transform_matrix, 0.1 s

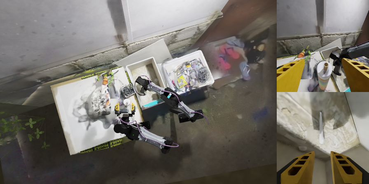R 372 73 -110, 24 -10 -97, 52 85 4, 33. L 215 278 258, 96 -21 -15, -21 -98 4, 87. Camera 227 183 1367, 5 -1 -100, -20 -98 0
right matrix: -0.818 0.522 0.241 0.372 0.513 0.852 -0.102 0.073 -0.259 0.040 -0.965 -0.110; gripper: 0.033
left matrix: 0.158 -0.211 0.965 0.215 0.003 -0.977 -0.214 0.278 0.987 0.036 -0.154 0.258; gripper: 0.087

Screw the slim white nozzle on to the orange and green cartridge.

right matrix: -0.826 0.508 0.243 0.368 0.496 0.861 -0.111 0.075 -0.266 0.029 -0.964 -0.132; gripper: 0.032
left matrix: 0.126 -0.243 0.962 0.213 -0.031 -0.970 -0.241 0.273 0.991 0.000 -0.130 0.261; gripper: 0.086
